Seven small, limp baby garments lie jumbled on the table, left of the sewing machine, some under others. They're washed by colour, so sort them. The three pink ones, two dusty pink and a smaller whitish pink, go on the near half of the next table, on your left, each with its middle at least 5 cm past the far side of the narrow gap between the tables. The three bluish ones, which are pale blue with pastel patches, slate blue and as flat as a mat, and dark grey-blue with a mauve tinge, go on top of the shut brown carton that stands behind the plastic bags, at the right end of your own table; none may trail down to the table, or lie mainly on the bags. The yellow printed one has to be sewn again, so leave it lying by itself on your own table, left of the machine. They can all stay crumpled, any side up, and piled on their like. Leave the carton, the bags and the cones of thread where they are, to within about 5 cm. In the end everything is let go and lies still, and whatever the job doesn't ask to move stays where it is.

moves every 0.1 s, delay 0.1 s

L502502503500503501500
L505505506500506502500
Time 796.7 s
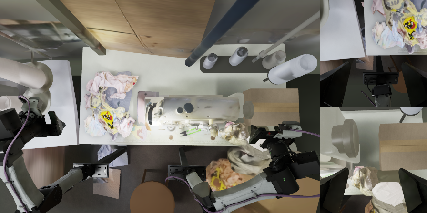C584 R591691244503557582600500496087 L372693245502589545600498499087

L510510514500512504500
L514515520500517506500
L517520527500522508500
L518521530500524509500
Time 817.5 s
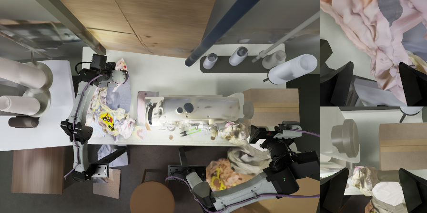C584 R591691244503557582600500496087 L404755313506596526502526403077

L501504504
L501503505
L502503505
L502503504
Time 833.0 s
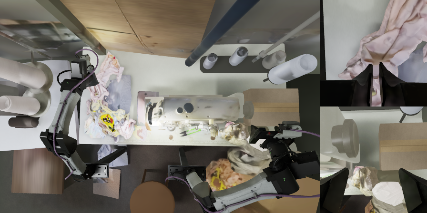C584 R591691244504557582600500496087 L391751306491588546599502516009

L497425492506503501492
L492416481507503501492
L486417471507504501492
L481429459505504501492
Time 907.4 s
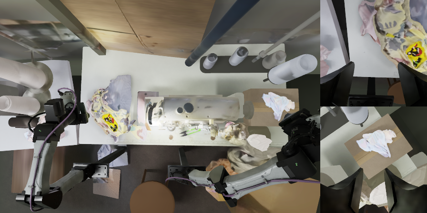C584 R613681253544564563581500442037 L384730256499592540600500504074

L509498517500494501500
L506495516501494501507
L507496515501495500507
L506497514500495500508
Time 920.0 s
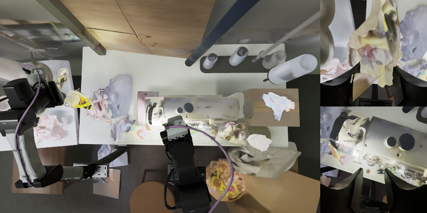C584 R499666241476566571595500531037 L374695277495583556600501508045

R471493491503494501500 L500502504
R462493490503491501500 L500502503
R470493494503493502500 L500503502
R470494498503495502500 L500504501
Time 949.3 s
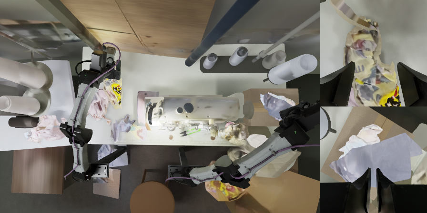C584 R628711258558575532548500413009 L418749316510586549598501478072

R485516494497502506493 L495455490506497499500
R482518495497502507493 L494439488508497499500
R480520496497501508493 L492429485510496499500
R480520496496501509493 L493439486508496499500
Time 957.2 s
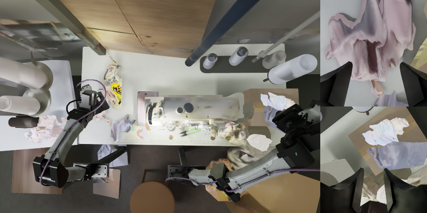C584 R610690256536572559582506443034 L395758268480590539592503539081

R510464487505501487500 L501506505
R508467489505501488500 L500505504
R505471493504501490500 L500504503
R503478499504500492500 L500502502
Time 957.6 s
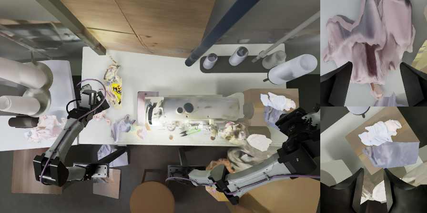C584 R611685252540569560581503442034 L395759269482590539592502539081

R504489502502500495500 L501500501
R504501502
R504506502
R503507502
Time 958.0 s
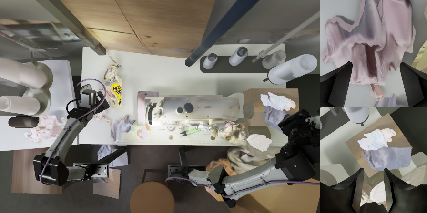C584 R612679252544564563582500442034 L395759269482590540592501538081

R502507502
R502507502
R502507501
R502507501
R503507501
R502507501
R502506501
R502506501 L500504500
R502506500 L500507500
R501503499 L500509500
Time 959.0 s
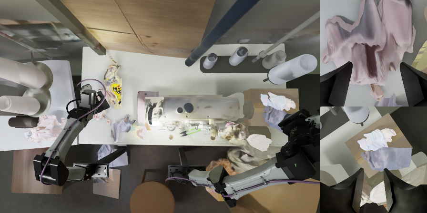C584 R612680252544564562582500442034 L395760269482590540592501538081

L500511500
L500511500
L500511500
L500509500
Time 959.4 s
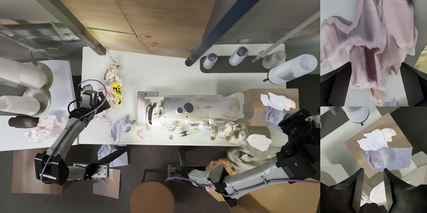C584 R612681252544565562582500442034 L395762269483590540592501538081

L500508499500500501460
L500507499499500501460
L500507498499499500460
L499508494497498500460
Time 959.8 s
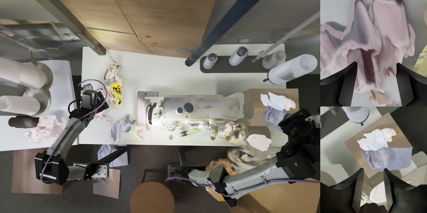C584 R612681252544565562582500442034 L395762271483589543593500536060

L499510491496498500460
L499510490495498500460
L499510490495498500460
L499510490495498500460
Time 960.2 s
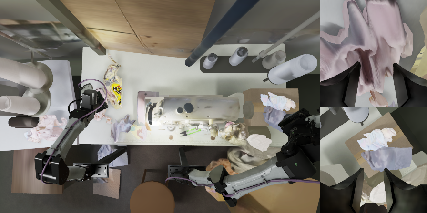C584 R612681252544565562582500442034 L395762272483588544593499536053

L498509490495498500490
L498509491496498501490
L499508492496499501490
L499508492496499500490
L498509491496499500490
L498509491496499500490
L498509491496499501490
L498508491496499501490
L498508490495499501490
L498508490495499501490
L498508491496499501490
L499508492496499500490
L499508492496499500490
L499502492496499501490
L499495493496499501490
L499489494497499501490
L498483495497499501490
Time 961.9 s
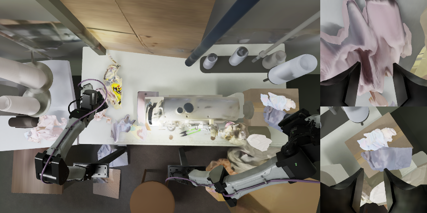C584 R612681252544565562582500442034 L395762272483588544593499537052

L499477495
L498472496
L499474498
L500474504
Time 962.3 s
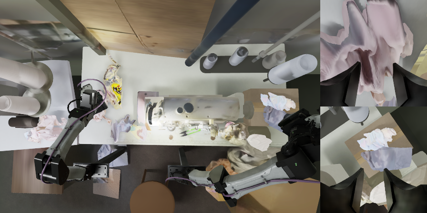C584 R612681252544565562582500442034 L395761269482590539592502539052

L501475508505501500490
L502475511506501500490
L502475512507501500490
L502476512507501500490
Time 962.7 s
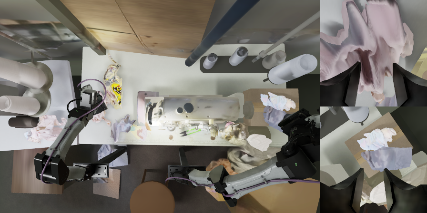C584 R612681252544565562582500442034 L395760268481591537592503539052

L500480509506501500490
L499486505504501500490
L499493503
hold
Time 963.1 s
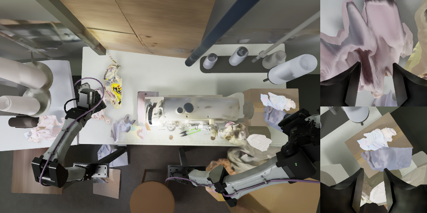C584 R612681252544565562582500442034 L395755271482589542592500539052

hold
hold
hold
hold
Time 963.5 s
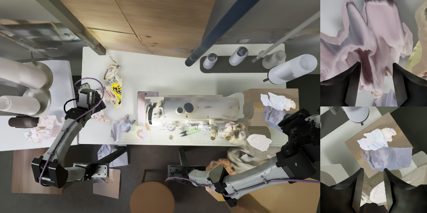C584 R612681252544565562582500442034 L395755270482589541592501538052

hold
R504511490499500501500 L497488499501501501490
R507522480497500502500 L495475497502503501490
R508516482 L496476497502502501490
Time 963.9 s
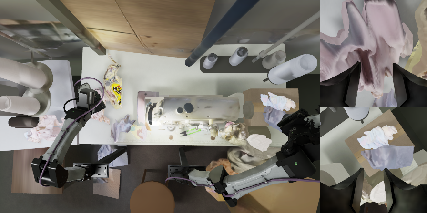C584 R612685251542568560581502442034 L395754270482589541593501537052

R512506480501499497500 L495472495502503501490
R513502481502498494500 L494473494501503501490
R512509476501497496500 L492472491500503501490
R510503484502496495500 L493478493
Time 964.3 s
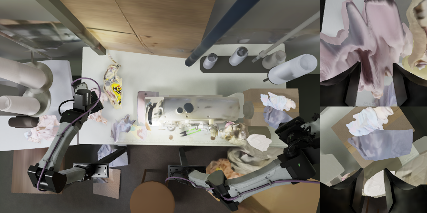C584 R615695242539574554579502439034 L394745270483588544594501534052

R511505486502496495500 L490476490501503501490
R510509487502495496500 L488475486501505501490
R511514483502495497500 L486471484501507501490
R512518485501496496500 L482470478502509500490
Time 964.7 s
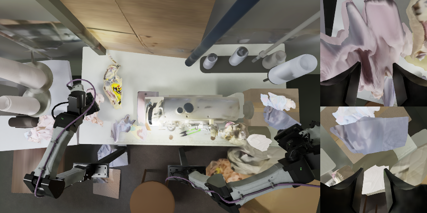C584 R617704235538578551579502438034 L392737267483587547595502531051

R511521491501495496500 L480472474503512499490
R509519497502495495500 L480477471502513499490
R510516502502495495500 L480486466501515499490
R510515503503496494500 L481493464499517499490
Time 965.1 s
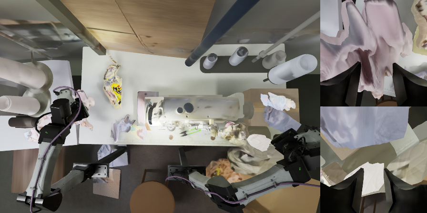C584 R619716230534581547579503439034 L384724261485582555597502524051

R511515505503496494500 L481496463499518499490
R513519510502497495500 L481493464500519498490
R517518514502497495500 L483492465501519498490
R517511514502497495500 L493498475500516498490
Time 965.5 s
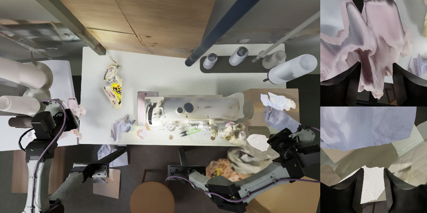C584 R620724230534581547579502439034 L374718251490580559599504512051

R518511517502498497500 L503506485498513497490
R518512521 L510512494496510496490
R520510526 L509514497496507496490
R524502529 L507513498497504496490
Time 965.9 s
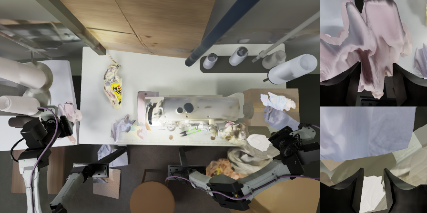C584 R623727233534581548580502440034 L372715246494579561600505503051

R524497528501499497500 L506513499497503496490
R523497526 L505510500498502496490
R519501524 L503505502
R515506522 L502503503
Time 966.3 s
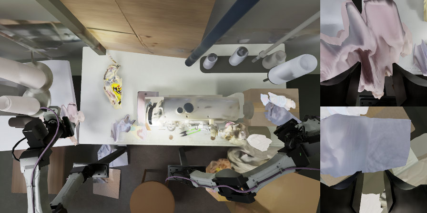C584 R630726241537579550581499442034 L374718245499581559600502500051

R512508520 L500502503
R511509518 L500500503
R503494508500501502500 L499499503
R496480498501501501500 L499498503
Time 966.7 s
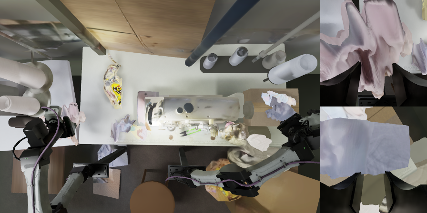C584 R633726246537579550581499441034 L375719245500582558600501499051

R493477495 L499498503
R491466493503500499500 L499498503
R489453493504500497500 L499499502
R487440492506499495500
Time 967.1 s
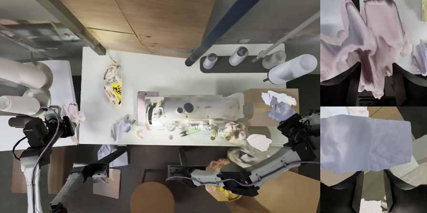C584 R631725245534580548581501441034 L374719245500581559600501499051

R489442493506499494500
R486441496507499494500
R483445501507499496500
R480444505508499497500
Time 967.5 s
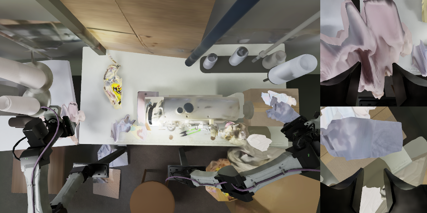C584 R629712243539577550580498441034 L374719245500581559600501499051

R481453506508498497500
R476454511508498497500
R472455516508498497500
R471454521509497496500
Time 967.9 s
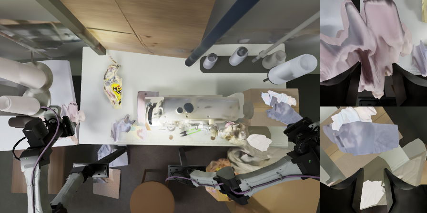C584 R626701243541574553579499439034 L374719245500581559600501499051

R473454520508498496500
R476458515508499496500
R481462511507499496500
R483470508505500497500
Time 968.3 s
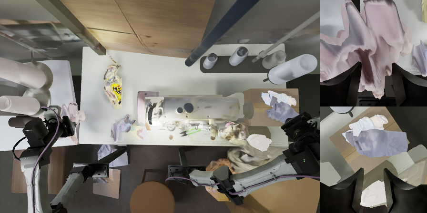C584 R620692249542570557581500441034 L374719245500581559600501499045

R486473507505500497500 L500500499500500501461
R488474507504500496500 L500500500500500501461
R489475505504500496500 L500500500500500501461
R490473504504500495500
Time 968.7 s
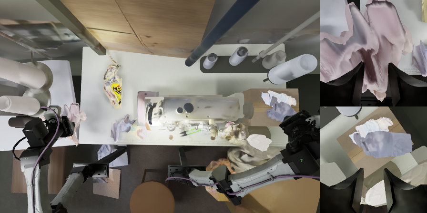C584 R617690251541569559581502441034 L374719245500581559600501499040

R490473504504500495500
R490473504504500495500
R491474503504500495500
R492477501503500496500
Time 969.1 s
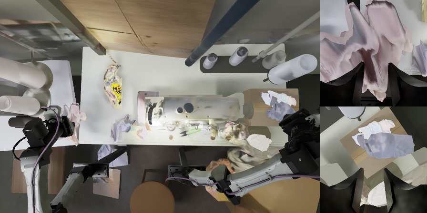C584 R615688252542568560581502441034 L374719245500581559600501499039

R494479500503500496500
R494480500503500496500
R495483500503500497500
R495484500503500497500
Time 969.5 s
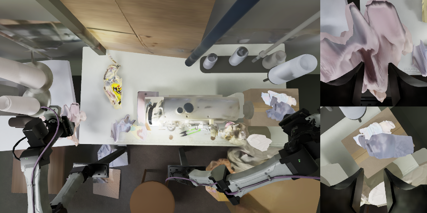C584 R615686252542568560581502441034 L374719245500581559600501499039

R495484501502500497500
R496486500502500497500
R498491501
hold
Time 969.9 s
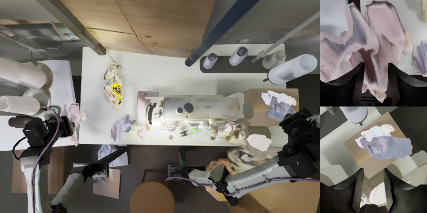C584 R614682252544565562581501441034 L374719245499581559600501499039

R502504500
R502505501
R502505501
R502505501
R502505500
R502505501
R502505501
R502505501
R502505501
R502504501
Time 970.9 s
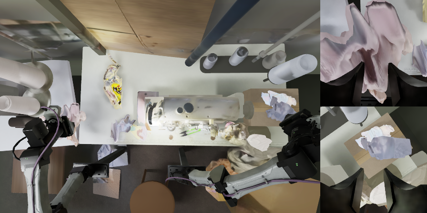C584 R613681252544565562581501441034 L374719245499581559600501499039

R502502501
R502501501
R502501501
R489495496500496500500 L490499494500504500490
R476489491500493500500 L481499489500508501490
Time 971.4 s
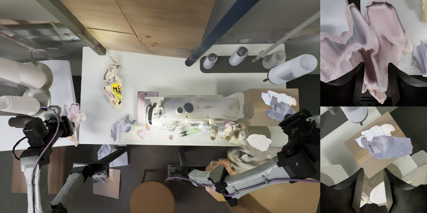C584 R613682252544565562581501441034 L374719245499581559600501499039

R473488489500493500500 L481499488500509501490
R462479485501490498500 L481498484500513501490
R454472484502487498500 L484498480500517500490
R448470483502485499500 L479499476499519500490
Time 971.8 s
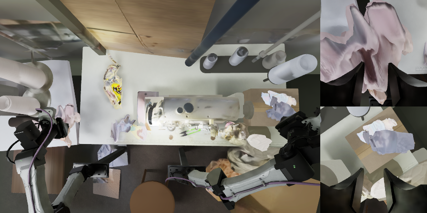C584 R608681249542567562583500444034 L365718244499580560600506494039

R456476487502486500500 L488499478498517499490
R454482488501486501500 L490498480499519499490
R450484490501485501500 L488497481499520498490
R444483489501484501500 L481495480499520498490
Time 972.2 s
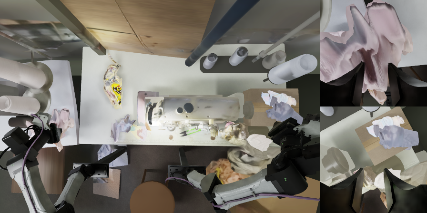C584 R598675245537565566588500452034 L357719238503581559598509483039

R450484490501486501500 L487494485500518498490
R448486494502486501500 L488495488500520498490
R446491497501485502500 L485495488500520498490
R441493498501485503500 L477495488499520498490
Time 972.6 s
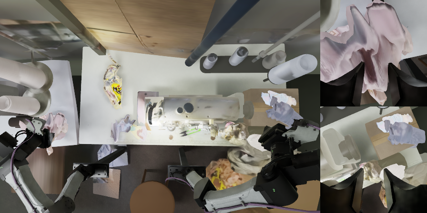C584 R587670242531565569592499460034 L348719234508582557595512470039

R450492498501487502500 L485496490500517497490
R449492498501487502500 L485496493500517497490
R448494500501487502500 L484497494499517497490
R442497501500486502500 L475497496499517498490
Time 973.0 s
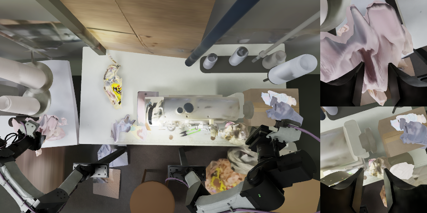C584 R574668242524565572595499469034 L337720232512584554589515457039

R451497499501489502500 L483499496499514497490
R453495497501490502500 L488505497499512496490
R454495497500492502500 L489509498498511496490
R449497499500491502500 L484514500497510496490
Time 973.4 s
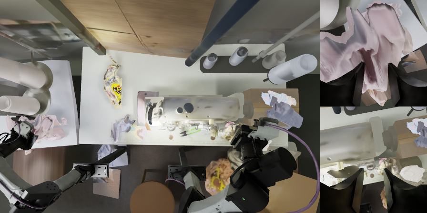C584 R560667243515564575598499481034 L327722232515585550582517446039

R458499496499494502500 L487512499498508496490
R460499493499495502500 L494511497498505496490
R460497494499495501500 L499509498499503497490
R454499496499493501500 L500511499499502497490
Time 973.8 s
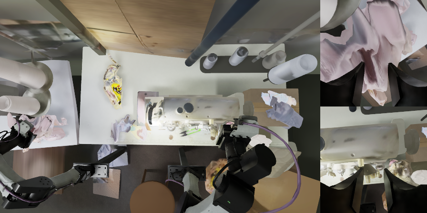C584 R546666244507564577600500491034 L322727233518587547578516439039

R464499494499496501500 L500513499498501496490
R465499492499496501500 L502515499498501496490
R464498493499496501500 L502515499498500496490
R457499494499493501500 L503515499498500496490
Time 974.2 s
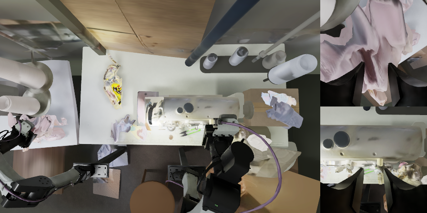C584 R533666245499564577600500501034 L321729233518587546577516439039

R467499492499496501500 L504512499498500495490
R469499490499496500500 L505513499498500495490
R467498490499495500500 L506514499497500495490
R460499489499492500500 L506516499497500495490
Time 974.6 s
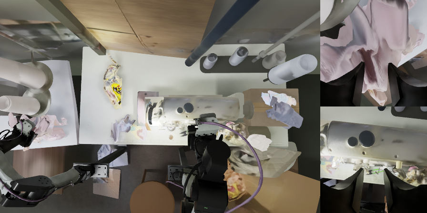C584 R519665245491564576599500512034 L320731233517587546577517439039

R470499489499495500500 L506514499497500495490
R472498487500495500500 L506515499497500495490
R470498486500494500500 L506516499497500494490
R462498485500491500500 L506517499496499494490
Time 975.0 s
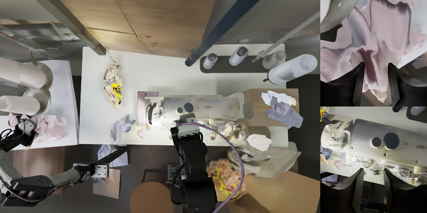C584 R507665243482565574597500523034 L320733234517587546576518438039

R472498487500494500500 L506516499496499494490
R473498488500494500500 L507514498496499494538
R471498489500493500500 L507512499497499494538
R463498489500490500500 L508509500498500494534
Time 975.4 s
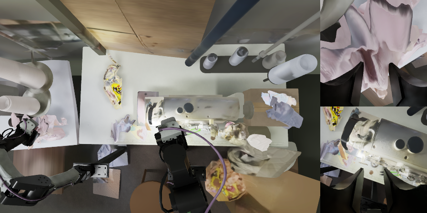C584 R494665240474565571594500534034 L319736234516588544577517438058

R472498492500493500500 L509507498498499494500
R472500495500495500500 L510507496498499493500
R469500496501495500500 L509506496498499493500
R461500495501492500500 L508504497498499494500
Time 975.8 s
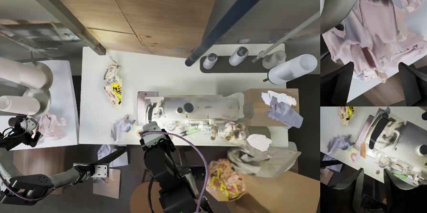C584 R483667236466566566589501546034 L319737235516588544577517438076

R470499499501495500500 L508502497499500495500
R470503502501497500500 L507499498500500496500
R468504502502498501500 L506498498
R461506500502497501500 L504498499
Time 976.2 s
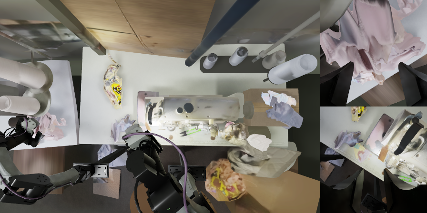C584 R471669233461568561584500554034 L320738234519588543577513438076

R469507503 L502498499
R469514505499501499500
R469518505498503499500
R464522503498502498500
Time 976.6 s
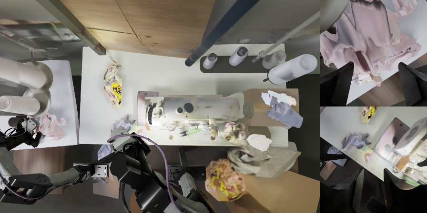C584 R461672231458569559582500558034 L321738234521588543577512438076

R471518504498502499500
R471518504499503499500
R470519504499504499500
R464523501498503498500
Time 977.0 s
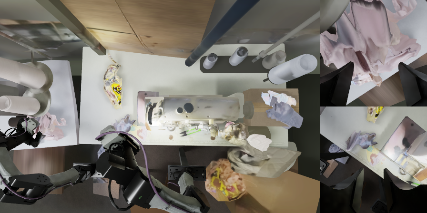C584 R451679230460572556581500558034 L322738234521588543577512438076

R471521503498503498500
R473524504497505498500 L499491498
R474525503497506499500 L498483496502499500500
R469530502496506498500 L497475494503499500500
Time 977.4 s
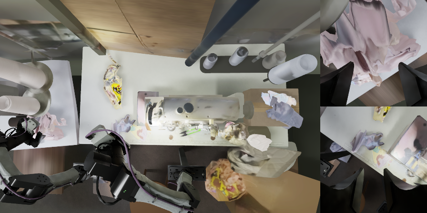C584 R441686229462575554582500557034 L322738234522588543578511438076

R474527502496505498500 L495475495504499501500
R477531503495508497509 L496468493505498500500
R480532502495510498509 L499462491506498499500
R479536501494512497506 L499454490508497498500
